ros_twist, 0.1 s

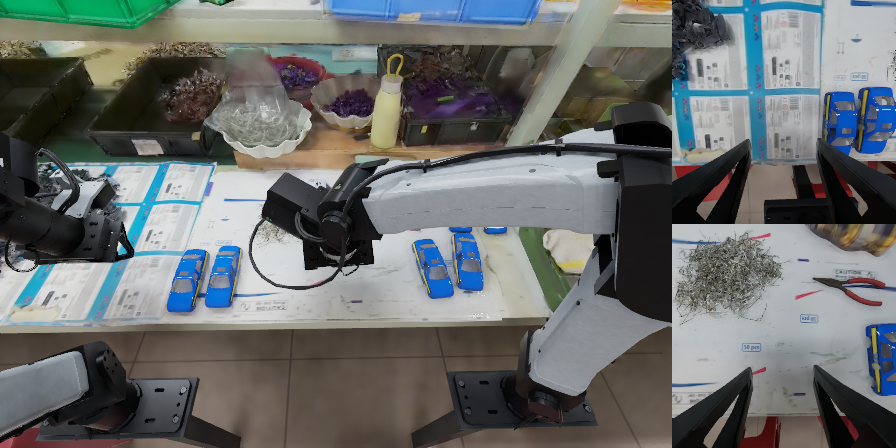R 229 -25 83, 47 -2 -88, 6 -100 5, 65. L 217 371 104, 33 -2 -94, 0 -100 2, 69. Camera -92 -7 552, 63 -3 -77, -2 -100 2

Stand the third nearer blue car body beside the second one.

right_twist: {linear: {x: 0.007, y: -0.139, z: -0.002}, angular: {x: 0.01, y: 0.14, z: 0.04}}
right_gripper: {position: 0.066}
left_twist: {linear: {x: 0.000, y: 0.000, z: 0.000}, angular: {x: 0.00, y: 0.00, z: 0.00}}
left_gripper: {position: 0.070}
